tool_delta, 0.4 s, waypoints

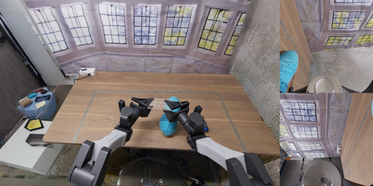R 130 612 479, -40 1 92, 0 100 -1, 74. L 58 609 497, 53 1 85, 0 -100 1, 58. Camera 842, -1 72 69, 100 2 0

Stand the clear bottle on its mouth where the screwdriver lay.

R503492509502502500500 L499502499500498500482
